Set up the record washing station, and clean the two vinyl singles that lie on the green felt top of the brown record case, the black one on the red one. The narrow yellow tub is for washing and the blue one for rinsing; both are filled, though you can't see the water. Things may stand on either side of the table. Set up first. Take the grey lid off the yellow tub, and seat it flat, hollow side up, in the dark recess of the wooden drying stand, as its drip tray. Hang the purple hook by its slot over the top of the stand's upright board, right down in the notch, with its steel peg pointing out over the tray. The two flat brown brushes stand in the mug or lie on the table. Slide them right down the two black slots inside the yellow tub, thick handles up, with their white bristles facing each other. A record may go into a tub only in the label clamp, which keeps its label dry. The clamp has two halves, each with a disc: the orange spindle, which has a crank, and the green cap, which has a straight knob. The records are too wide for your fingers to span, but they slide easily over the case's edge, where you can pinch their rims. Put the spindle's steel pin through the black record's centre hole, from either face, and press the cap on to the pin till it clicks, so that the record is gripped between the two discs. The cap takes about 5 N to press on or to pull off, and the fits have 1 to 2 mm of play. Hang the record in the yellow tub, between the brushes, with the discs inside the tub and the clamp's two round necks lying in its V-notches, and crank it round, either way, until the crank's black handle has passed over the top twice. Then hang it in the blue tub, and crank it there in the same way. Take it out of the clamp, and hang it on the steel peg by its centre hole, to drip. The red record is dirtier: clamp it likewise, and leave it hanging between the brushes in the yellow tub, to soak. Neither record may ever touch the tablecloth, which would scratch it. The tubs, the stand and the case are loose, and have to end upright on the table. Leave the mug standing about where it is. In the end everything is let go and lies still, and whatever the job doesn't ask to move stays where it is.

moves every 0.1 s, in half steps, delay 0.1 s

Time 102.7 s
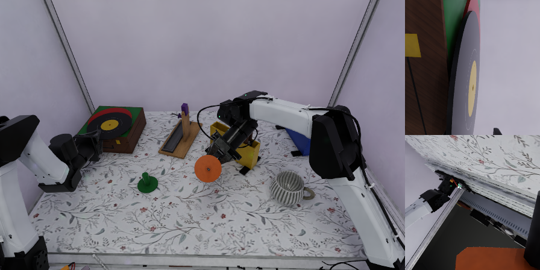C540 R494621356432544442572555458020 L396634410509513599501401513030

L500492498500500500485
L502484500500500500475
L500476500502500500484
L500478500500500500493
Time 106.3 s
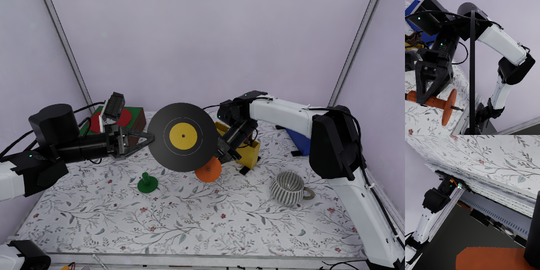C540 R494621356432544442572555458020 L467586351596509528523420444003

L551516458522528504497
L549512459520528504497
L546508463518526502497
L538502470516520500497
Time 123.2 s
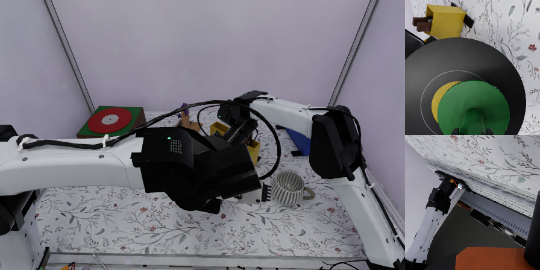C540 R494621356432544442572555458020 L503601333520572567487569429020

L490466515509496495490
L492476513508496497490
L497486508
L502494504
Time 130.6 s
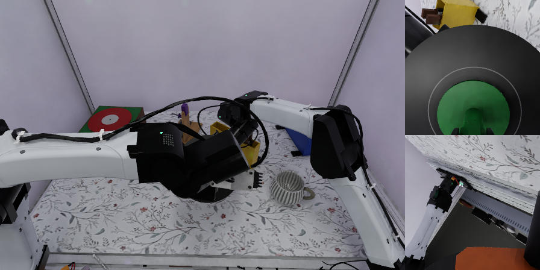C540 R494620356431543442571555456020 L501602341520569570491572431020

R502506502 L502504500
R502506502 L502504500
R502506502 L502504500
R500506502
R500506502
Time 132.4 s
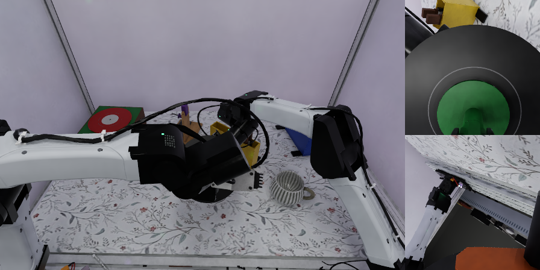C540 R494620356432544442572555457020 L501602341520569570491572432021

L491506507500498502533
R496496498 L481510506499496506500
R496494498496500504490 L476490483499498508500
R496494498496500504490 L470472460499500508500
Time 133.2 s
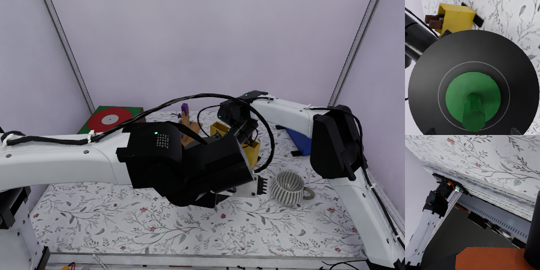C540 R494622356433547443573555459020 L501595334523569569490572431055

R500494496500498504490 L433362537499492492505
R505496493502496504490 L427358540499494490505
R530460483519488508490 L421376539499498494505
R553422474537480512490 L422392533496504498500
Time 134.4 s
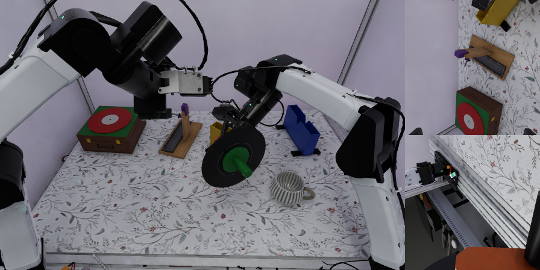C540 R506600355435562456557578525020 L474567367516571569502569428075

R531484546610442509490 L410528582491514511509
R529488550608440504490 L409524578493514509506
R530484554611440501490 L405524572493516507508
R528476558611438499490 L400528565493516507505
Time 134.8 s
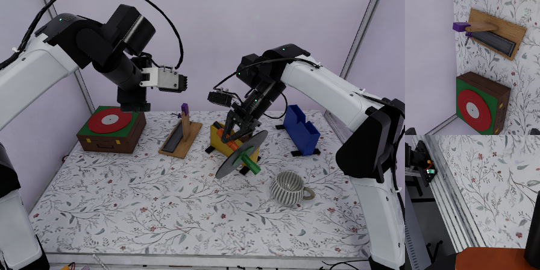C540 R509598360438573471539561569020 L457574383508576565499565424085

R528478558610438492490 L395526556495516506508
R527470561612436491490 L391524552498516504505
R527464563610436486490 L390522544500518502500
R527460565611436482490 L389518542502518500500
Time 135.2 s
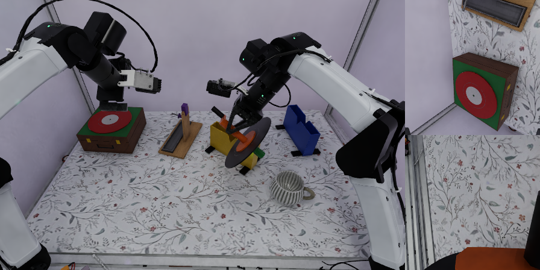C540 R512595367442581489514523596020 L438581394503579561497561421093

R526450569613436479490 L391520540504516500500
R524450571612438473490 L397524541506516499500
R517446578612442471490 L412540544508516499500
R512446586612446471490 L428552552510516499500
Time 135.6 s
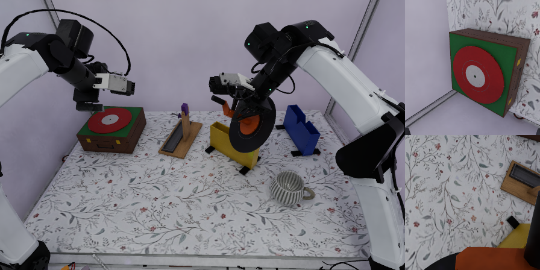C540 R516589374446583510484478596020 L417588401500580560498560420093

R499484595596456469490 L449572559510516499500
R490508602584464469490 L462582566512516497500
R485512597575472474490 L470598567510516497500
R481510594569478480490 L468614565508514497500
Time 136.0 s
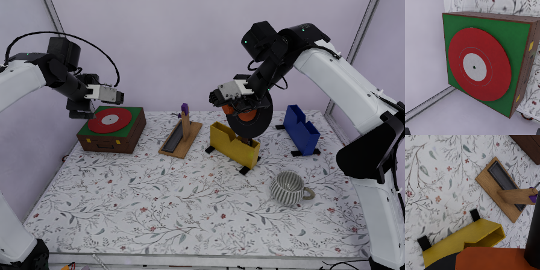C540 R515592384451584524458453577020 L406599408500578562496562422093

R482510585562484483490 L468620555506514497500
R483494577558488488490 L467616545506512497500
R484488569553492492490 L470598535506512497500
R485484561551496496490 L474584531506512497500
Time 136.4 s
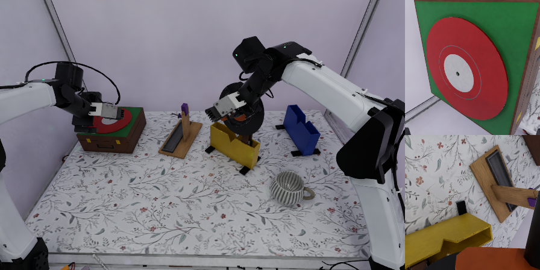C540 R513602392454584531445447564020 L400618414500579562495562422093

R495498548541500495490 L479574522504510496500
R506508535533504494490 L482570514502510496500
R509480529532506498490 L491550507500510496500
R511452531534508500490 L498532504500510496500
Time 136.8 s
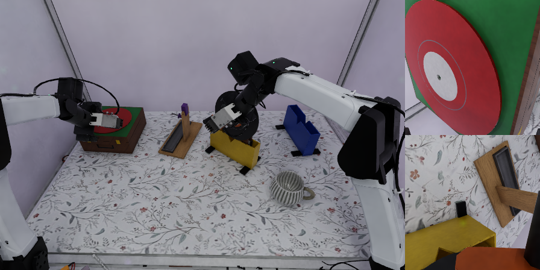C540 R512613395456584531440447560020 L396629417499577563495563423093

R508432535536508502490 L502516502500510496500
R508428535536508502490 L504514498498510496500
R510430533534508502490 L505516494496510496500
R511430531534510502490 L505518493494508495500
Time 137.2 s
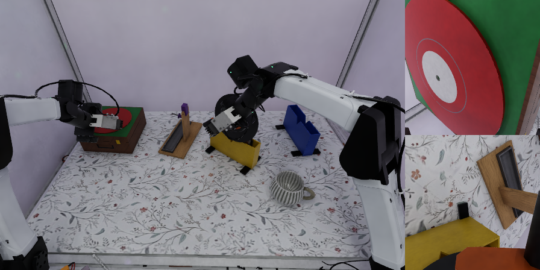C540 R511614395456584532440446559020 L395630418500576565494565424093

R511436529532508502490 L503518492494508495500
R511450525526508499490 L503516494494506497500
R509474523518508498490 L503514494
R506502519509508495490 L502508496
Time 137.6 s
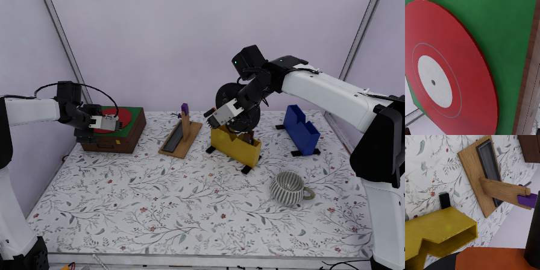C540 R512604397454578543442437552020 L395631418503577564492564423093

R501520508498504496490 L500502496
R500524500494502495490
R496524496492500497490
R496524496492500499490
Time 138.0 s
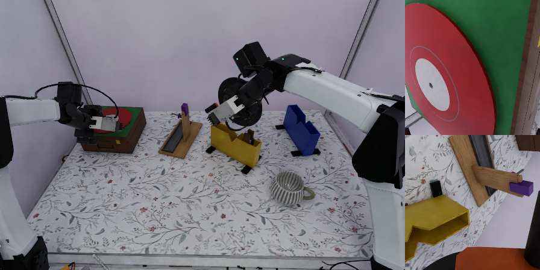C540 R513603400456576548443435550020 L396632418504577563492564423093

R494524495492498499490
R496522496492498497490
R496520496492500499490
R496516496494500499490
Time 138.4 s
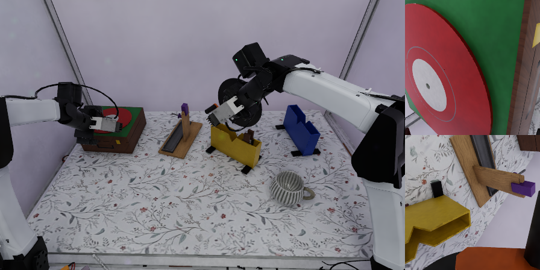C540 R513604400457577547442436551020 L396632417504578563492563422093

R496504496
R496494496 L500496502
R496492496 L500496502
R498494496 L500496502
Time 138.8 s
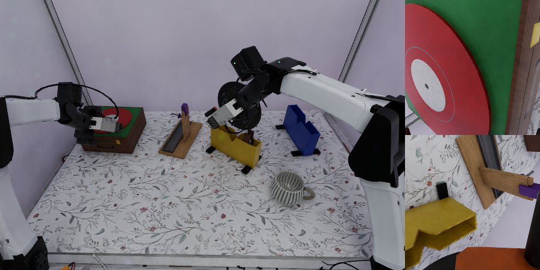C540 R513606400458578546442438552020 L396632417504578562492562422093

R498494496 L500496502
R500494498 L500496502
R500494498 L500496502
R500494498 L500496502
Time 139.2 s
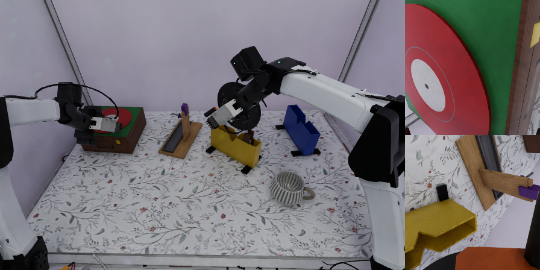C540 R513606399457578545442438553020 L396632417504578562492562422093

R500494498 L500496502
R502494500 L500496502
R502494500
R502492500
R502492500
R502492500
R502500504504496500490 L505514507498500500500
R501506508506492501490 L509530513494500499500
R501520508506492501490 L508546515490500499500
R501524512508492501490 L508554517488500499500
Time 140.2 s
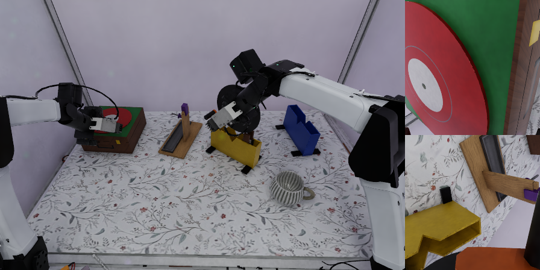C540 R513609398457579543441439553020 L395634417503579561492561421093

R502526514510494503490 L509546511490500499500
R502524516510496503490 L508534503492500497500
R502524516511498505490 L508528499492500497500
R500524516509498505490 L506530497490500497500
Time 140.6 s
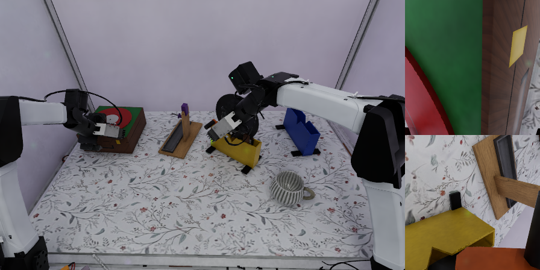C540 R513618398458580542439440552020 L395642418503583556492556418093

R502528516509498505490 L506528497492500497500
R502530516507500505490 L506528497492500497500
R504536517507500505490 L506528497492500497500
R502534516507500505490 L506528497492500497500
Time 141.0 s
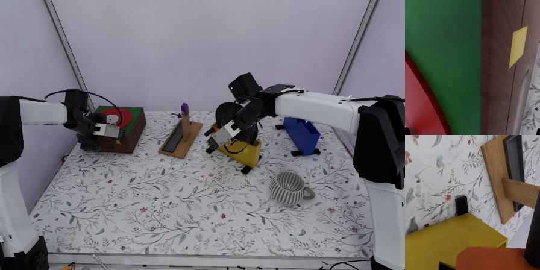C540 R513625397457580542439440551020 L395642418503583556492556418093

R502530518507500505490 L506526497492500497500
R500526518507500505490 L506526497492500497500
R502520520507500505490 L507526495492500497500
R504520519506500503490 L507526493492500497500
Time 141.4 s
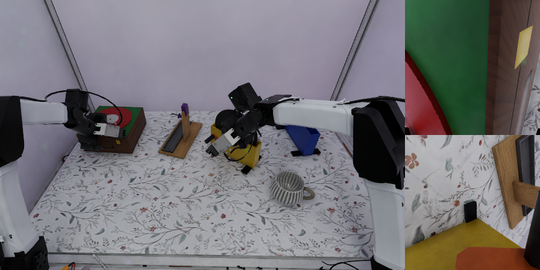C540 R513632397457579543439439551020 L395642418503582557492557418093

R504520517 L507526489490500499500
R504520515 L506524487490500499500
R505522513 L506524487490500499500
R507524513 L506524485490500499500
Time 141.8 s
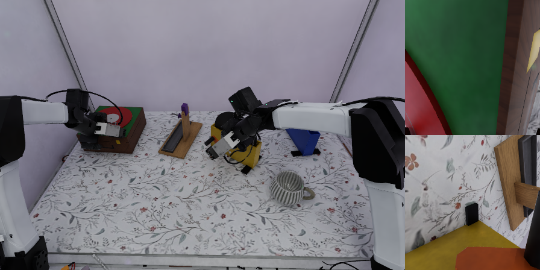C540 R512634397456578544440438550020 L395642419503582557492557418093

R507524513 L506524483490500499500
R506526515 L506524483490500499500
R506522515 L506524485490500499500
R507520513 L506524485490500499500
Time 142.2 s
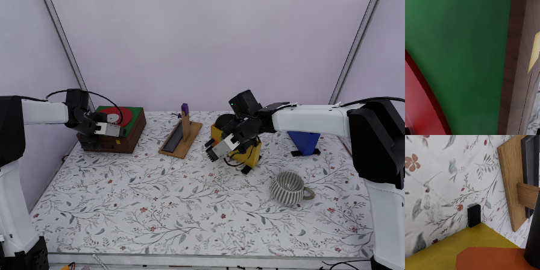C540 R512636397456578544440437550020 L395642419503582557493557418093

R507518513 L504524482490500499500
R507518513 L506524485490500499500
R507516513 L504524484490500499500
R507516513 L504524484490500499500
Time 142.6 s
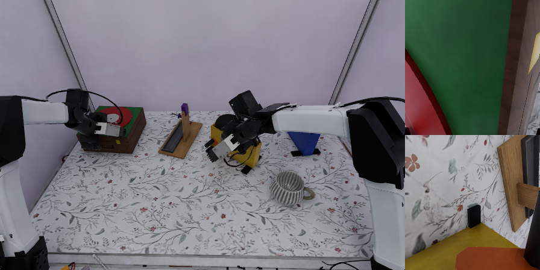C540 R512636397455578545440437549020 L396642419503582557493557418093

R505516511 L504524482490500499500
R503518508 L504524482490500499500
R505518507 L504524482490500499500
R504514504 L504524482490500499500
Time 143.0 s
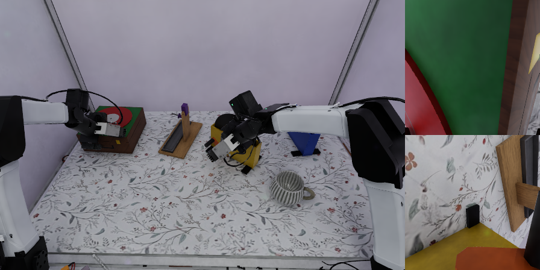C540 R512637398455577545440437549020 L396642419503582557493557418093

R502504500 L504524484490500499500
L504524482490500499500
L506524483490500499500
L504524482490500499500
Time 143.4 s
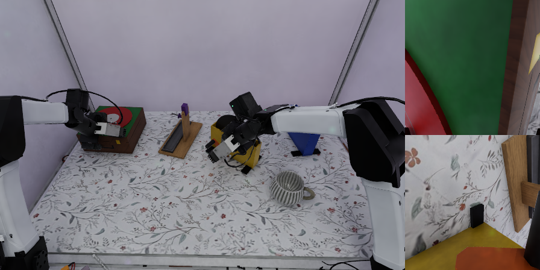C540 R513638399456578545440437549020 L396642419503582557493557418093

R498498498498500500528 L501524472490500499500
R498498500498500500528 L497524459488498499500
R500498500498500500526 L496524447488498499500
L497524435486498498500
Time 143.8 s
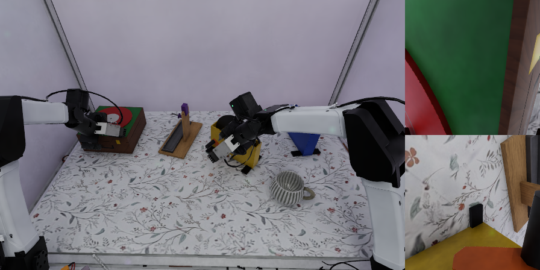C540 R513638399455578545440437549045 L396642419503582557493558419093

R511480491500502500500 L497522423484498500500
R520462482500504498500 L494520413480498500500
R519452476508508499500 L495520405478498499500
R515440472514514500500 L493520405478498499500
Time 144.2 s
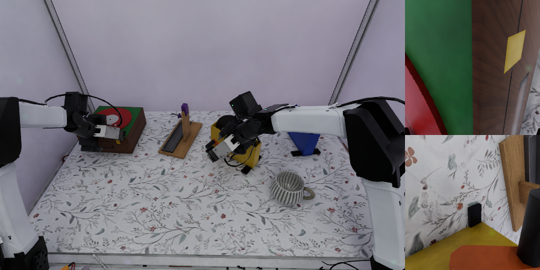C540 R513637399455577545440437549046 L396642417503580559493559420093

R506442468524522501500 L493518405478498499500
R488450466530526503500 L493518405478498499500
R474466465532528504500 L493518417478498499500
R475472469534532504500 L494518429480498500500
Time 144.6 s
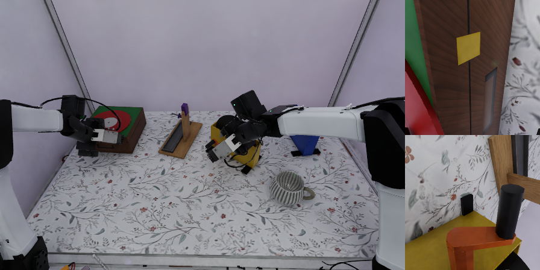C540 R513631394458573554442433546046 L396642410503581558493558419094

R480468482536534506500 L493518441480498500500
R485462486537536508500 L492518445482498500500
R487456488535534508500 L492502449486498500500
R491456491533532510500 L492490451490498499500
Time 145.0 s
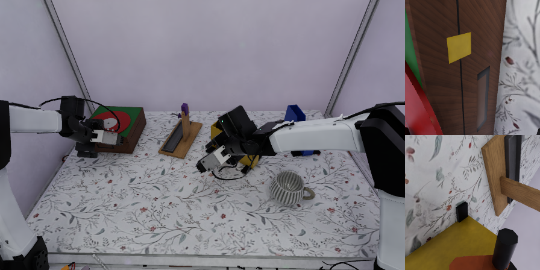C540 R507632389464565567445427542046 L396642409503582557493558418094

R497458494529528509500 L493480457492498499500
R506468497521524508500 L493480469
R510476497515520506500 L494476479500498500500
R509480495511516505500 L494470485
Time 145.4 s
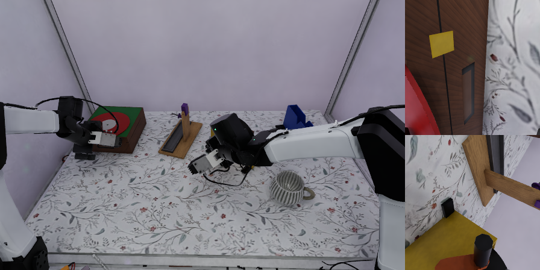C540 R504629388468557576450422537046 L396642405503584554494555416094

R505486491510514503500 L493464489506498501500
R502490484508512503500 L493458491508498501500
R502494484508512501500 L492454497512498501500
R502496484508512501500 L494448503514498502500
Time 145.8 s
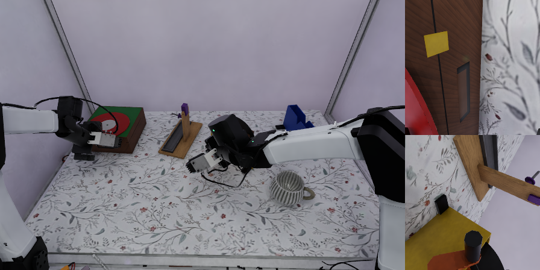C540 R503627388470553579452420536046 L396642404503585553494553415094

R506498487506510501500 L493448507516498502500
R509502491504510500500 L493448509516500502500
R511504491504510500500 L493448511518500502500
R511506493502510500500 L492448513518498502500
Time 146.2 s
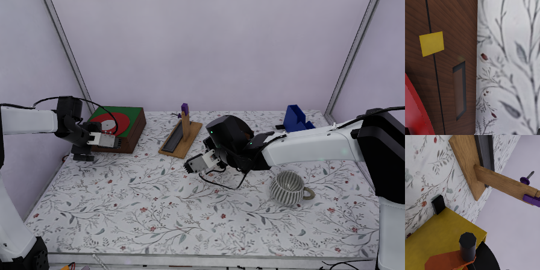C540 R502626387471552580452419534046 L396642403503585552494552415094

R511506491502508500500 L492448513518498502500
R509506491502508500500 L492448513518498502500
R509506491502506500500 L492452513516498502500
R505500494 L492464513514500502500
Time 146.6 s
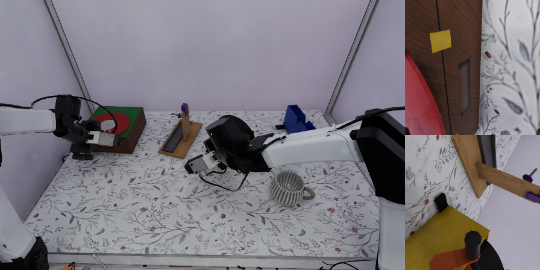C540 R503627386472551581453419535046 L396638403503584554494554416094

R502494500 L495484511508500501500
R502490502 L497498510
R500492502 L501502508
R500492500 L501502506
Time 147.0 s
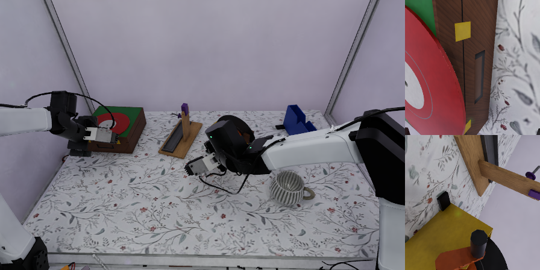C540 R504628386474551582453419535046 L395635404503582558494558419094

R500494500 L502504504
R500494500 L502506502
R500494500 L502506502
R500494500 L502506500
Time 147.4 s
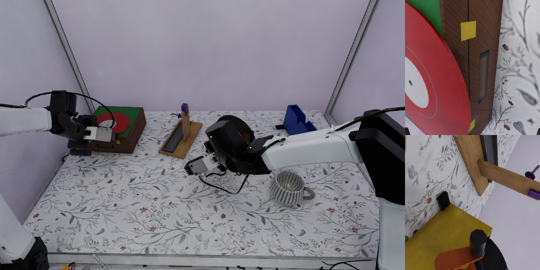C540 R504628386474551582454419535046 L395634404503581559494559419094

R500494500 L502508500
R500494500 L500508500
R500496500 L502508500
L500506500
L502504500
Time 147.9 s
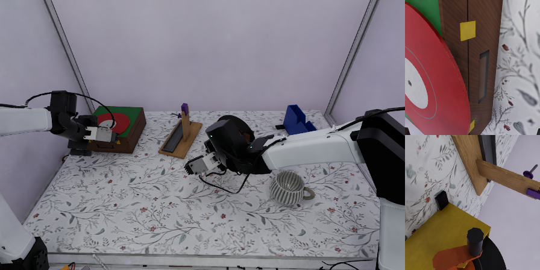C540 R504627386474550582454418535046 L395635404503581559494559419094

hold
hold
hold
R498508514500502500500 L501486506520500498500
R497516528500504500500 L503474512541502497500
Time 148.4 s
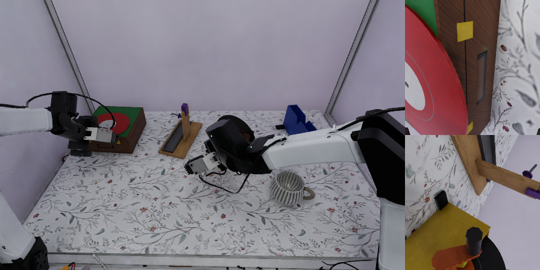C540 R504627386474550582454418535046 L395635404503581559494559419094

R491522539500506500500 L503470506553502496491
R486528549500508500500 L503448506561502495491
R484538555500508498500 L500422518569502496489
R488546555498508496500 L500414520573502494494
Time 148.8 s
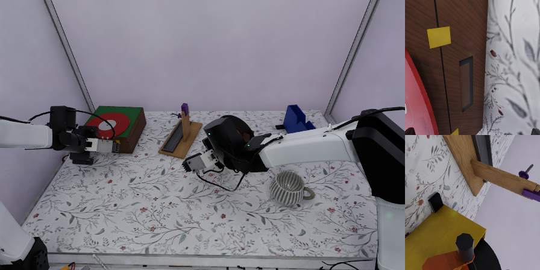C540 R502626389474549583455418535046 L395640401504573568494569427084

R493540542498506496500 L500420516573502494491
R497528530500506496500 L503424510571502494494
R498520520 L502438504563502493492
R498516518 L502450498557502492495
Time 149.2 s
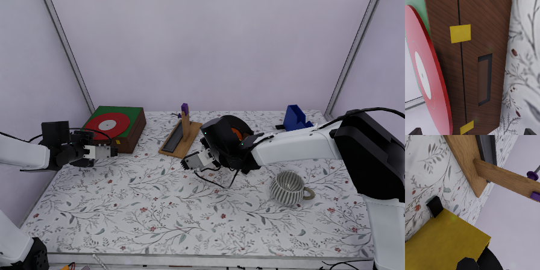C540 R501630393476550583455418536046 L396637400505552586493586449073

R498516518 L500452502545500491500
R500518516 L501460506531500491500
R502520514 L501462512523500493500
R505516509 L501466510517500494500
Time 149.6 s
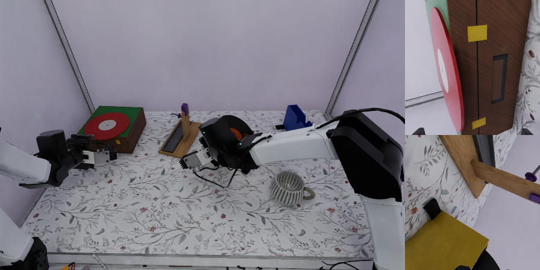C540 R500631394476549584456418536046 L396635399506539592494592461071

R505506507 L500476504511498493500
R502496504 L500484502507498493500
R500492502 L500490500505498494500
R500496500 L500494498
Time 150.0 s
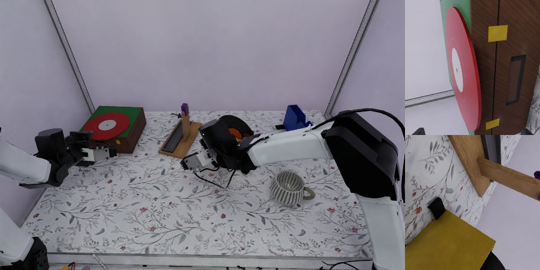C540 R501632395478550584455419537046 L396632400507535594496594466071

L498496498
hold
hold
hold
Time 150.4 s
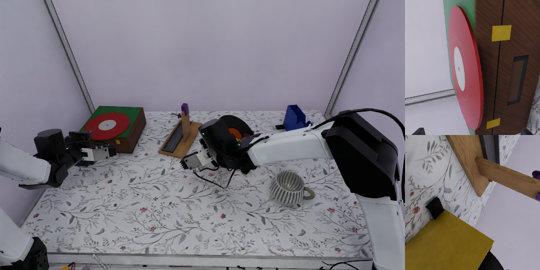C540 R501632395478550584455418536046 L396632400507534594497594466071

hold
hold
R500500500500498500460
R500502500498500500460
R500500500498500502467
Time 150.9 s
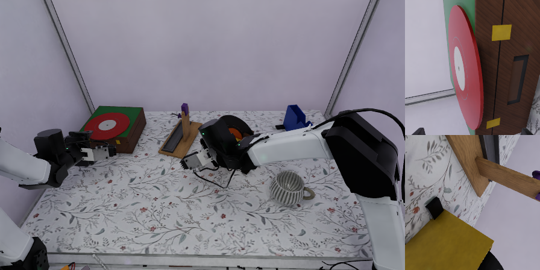C540 R501632395478549584455418536023 L395632400507534594497594466071

R500502498498500502486
R498502498498498502486
R498502498498500502486
R496506502
R491510505
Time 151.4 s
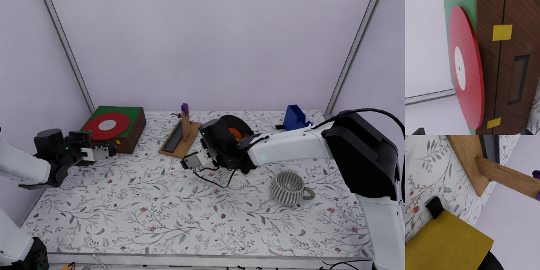C540 R501632395478550584455418536014 L395631400507534594497594467071

R487522509498500500490
R483534512496500498490
R485546510494498495490
R489550505493498495490
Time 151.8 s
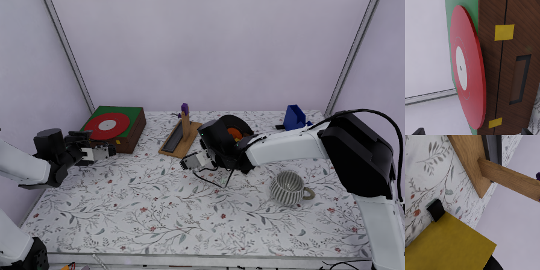C540 R500635396479551584454419537014 L395631400507533594497594467071

R498548496493498493490
R503548492493498493490
R512550485491500493490
R518556480489500491490
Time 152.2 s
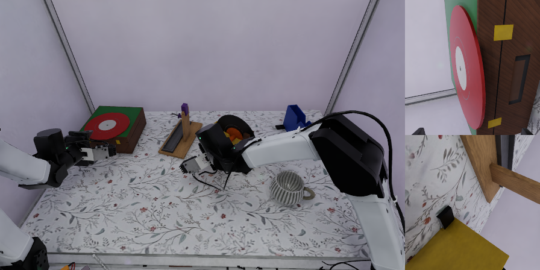C540 R500639396480552583452421538014 L395631400507534594497594467071

R525558471489498489490
R533558461487498486490
R537546458489500489490
R537524460491500491490
